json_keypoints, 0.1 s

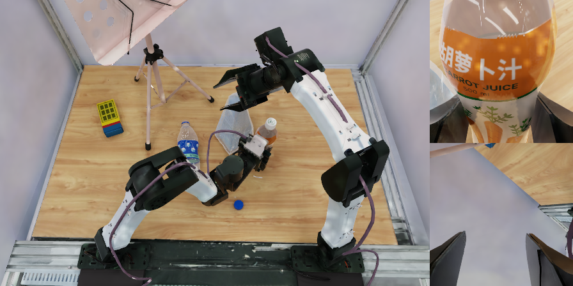R 363 -7 301, 27 60 -75, -76 -34 -55, 52. L 334 -135 96, 80 -61 1, -60 -80 -5, 49. Camera -164 5 960, 50 1 -86, 1 -100 -1
{"right": {"points": [330.5, -78.9, 391.7, 390.6, 5.4, 321.2, 335.8, -19.1, 281.7]}, "left": {"points": [238.9, -62.6, 95.1, 313.4, -162.9, 94.2, 355.3, -107.7, 97.4]}}

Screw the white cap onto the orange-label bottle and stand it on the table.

{"right": {"points": [327.1, -62.0, 375.6, 378.7, 25.2, 302.0, 323.1, -2.0, 265.8]}, "left": {"points": [237.8, -71.2, 92.7, 323.8, -155.5, 101.4, 339.9, -135.0, 100.7]}}
